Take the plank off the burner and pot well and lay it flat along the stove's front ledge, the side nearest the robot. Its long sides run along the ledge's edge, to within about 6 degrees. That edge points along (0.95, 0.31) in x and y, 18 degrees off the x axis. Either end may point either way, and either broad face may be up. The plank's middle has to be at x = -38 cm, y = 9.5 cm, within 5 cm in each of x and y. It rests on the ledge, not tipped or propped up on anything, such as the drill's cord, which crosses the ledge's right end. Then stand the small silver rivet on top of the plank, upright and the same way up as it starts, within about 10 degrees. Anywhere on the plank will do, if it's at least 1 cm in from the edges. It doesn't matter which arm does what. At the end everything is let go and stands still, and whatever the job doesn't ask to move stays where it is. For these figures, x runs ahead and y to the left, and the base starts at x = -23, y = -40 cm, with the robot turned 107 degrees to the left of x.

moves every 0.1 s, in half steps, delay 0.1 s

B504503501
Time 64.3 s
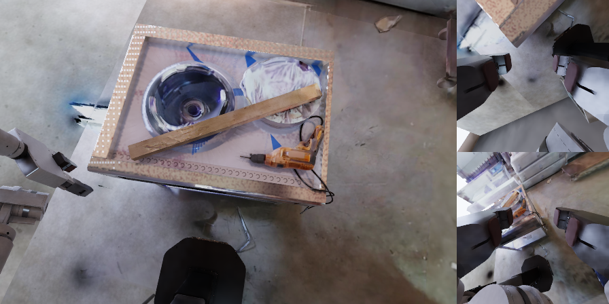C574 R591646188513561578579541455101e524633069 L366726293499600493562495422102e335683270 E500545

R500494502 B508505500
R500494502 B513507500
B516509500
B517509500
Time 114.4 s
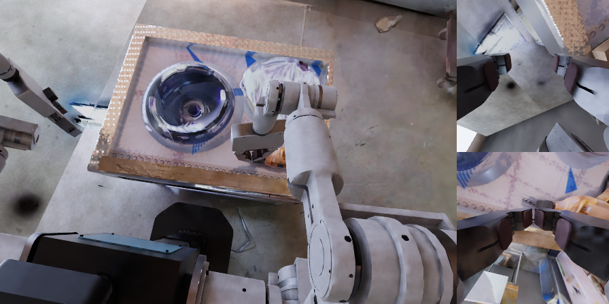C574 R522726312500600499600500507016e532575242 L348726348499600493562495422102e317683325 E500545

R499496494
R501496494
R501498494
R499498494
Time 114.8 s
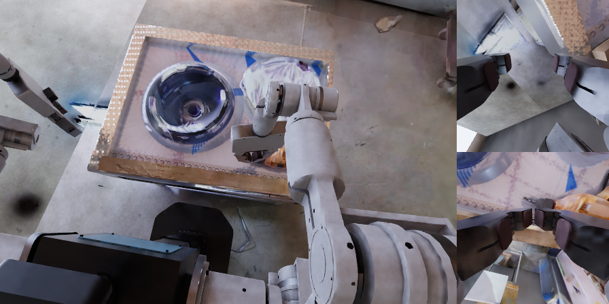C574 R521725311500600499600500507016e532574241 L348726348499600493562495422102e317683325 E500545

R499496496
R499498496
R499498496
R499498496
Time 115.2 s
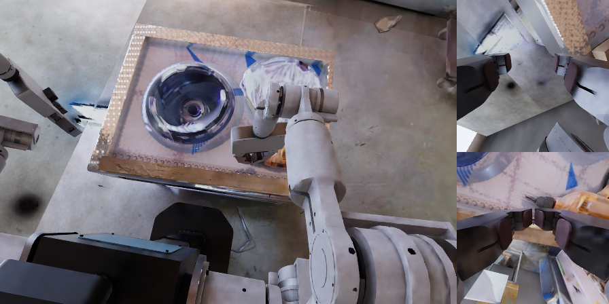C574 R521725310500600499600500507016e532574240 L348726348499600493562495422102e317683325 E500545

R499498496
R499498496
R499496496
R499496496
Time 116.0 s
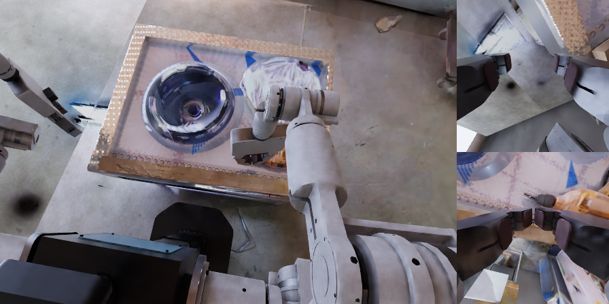C574 R521724308500600499600500507016e531573238 L348726348499600493562495422102e317683325 E500545

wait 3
R497512484e501498492
R491536451e498492478
R489552425e498488468
R491540435e500490474
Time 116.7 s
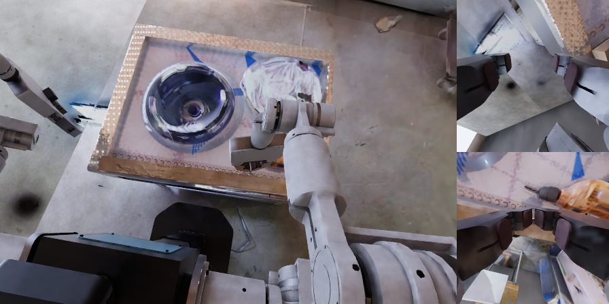C574 R520729301500600499600500507016e531572236 L348726348499600493562495422102e317683325 E500545

R495516470e500496488
R499502496
hold
hold
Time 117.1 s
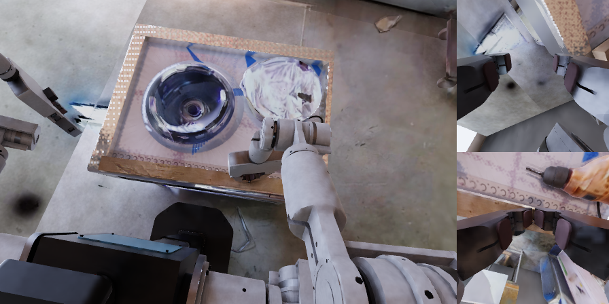C574 R519733295500600499600500507016e531571233 L348726348499600493562495422102e317683326 E500545

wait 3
R500502500
hold
hold
R500502498
R500504500
hold
hold
R500502498e515500504
R500504498e517500505
R500500500
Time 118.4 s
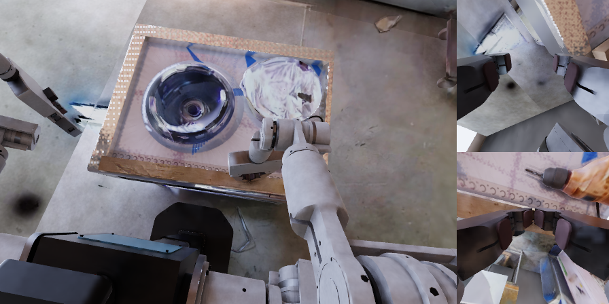C574 R519733295500600499600500507016e532571233 L348726348499600493562495422102e317683326 E500545

R500500500
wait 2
R500498500500500500511
R500496500500500500511
R500494500500500500514
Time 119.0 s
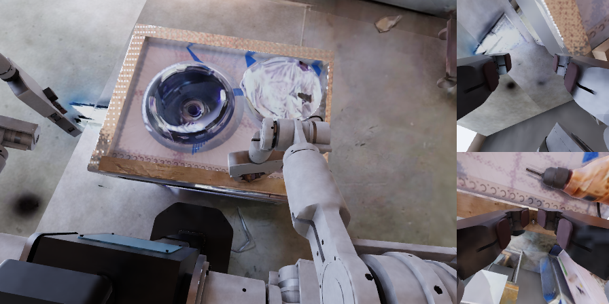C574 R519733295500600499600500507023e533571233 L348726348499600493562495422102e317683326 E500545

R500492500500500500515
R500484502500500500506
R500478500500500500510
R500460502500500500514
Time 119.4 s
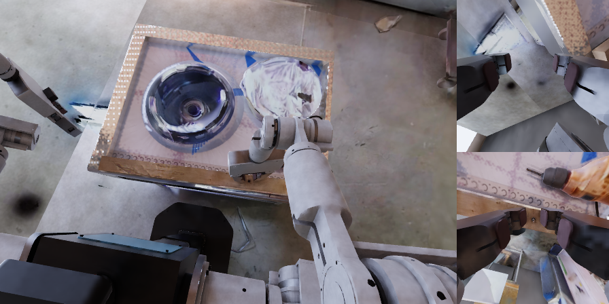C574 R519731295500600499600500507042e533571232 L348726348499600493562495422102e317683325 E500545

R500444502500500500513
R516432509502500500523
R531426513502500500525
R540434517502500500526e533494480
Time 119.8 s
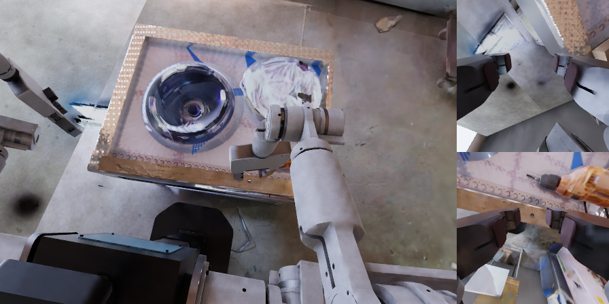C574 R521718295500600498600500507070e535569226 L348726348499600493562495422102e317683325 E500545

R546444518500500500523e535496490
R537458516500502502516
R531468515502502500512
R517484507
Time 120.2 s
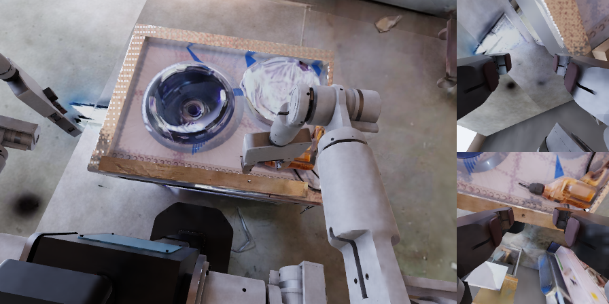C574 R530707299500600499600500507100e540568224 L348726348499600493562495422102e317683325 E500545

R505496503
hold
hold
hold
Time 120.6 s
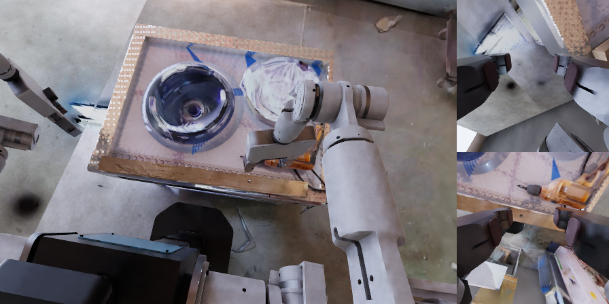C574 R531706300500600500600500506101e540568223 L348726348499600493562495422102e317683325 E500545

hold
hold
hold
hold
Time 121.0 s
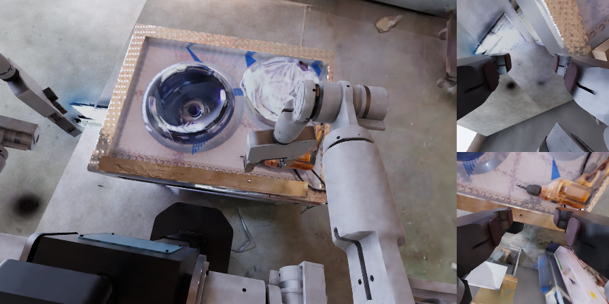C574 R531706300500600499600500506101e540568223 L348726348499600493562495422102e317683325 E500545

hold
hold
hold
hold
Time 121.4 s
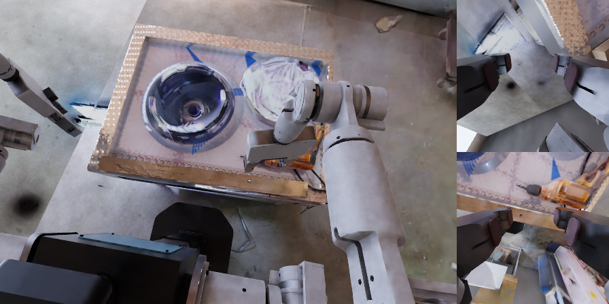C574 R531706300500600499600500506101e540568223 L348726348499600493562495422102e317683325 E500545

hold
hold
hold
hold
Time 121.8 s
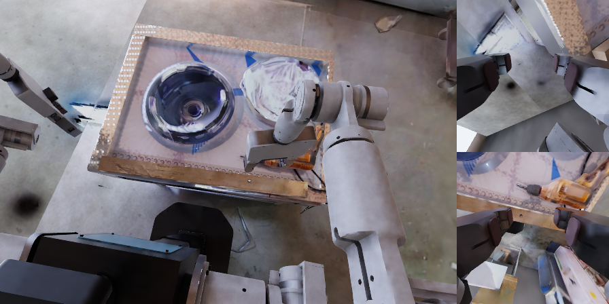C574 R531706300500600499600500506101e540568223 L348726348499600493562495422102e317683325 E500545

done
